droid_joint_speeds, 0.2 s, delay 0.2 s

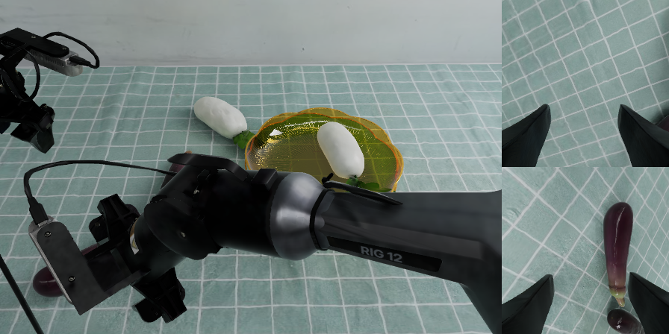R joints 62 125 -98 3 33 -72, 257 199 79, 22 48 -85, 68 54 49, 72. L joints 10 111 -94 -2 62 35, 441 363 141, 25 4 -97, -40 -91 -14, 67. Camera 1 46 521, 70 0 -71, 0 -100 -1

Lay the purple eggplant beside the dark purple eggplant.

[-0.04, -0.48, 0.65, 0.03, -0.09, -0.06, 0.10, -0.03, -0.15, 0.28, -0.03, -0.06, 0.07, 0.34]
